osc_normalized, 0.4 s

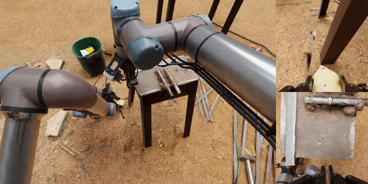R 487 48 444, -1 1 -100, -96 -28 0, 8. L 660 131 35, 12 -63 -76, -98 -19 0, 56. Camera 78 34 961, 58 -3 -81, -5 -100 0

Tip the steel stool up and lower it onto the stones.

[0.000, -0.008, -0.055, 0.005, 0.001, 0.000, 0.99, 0.000, 0.000, 0.000, 0.000, 0.000, 0.000, 0.63]
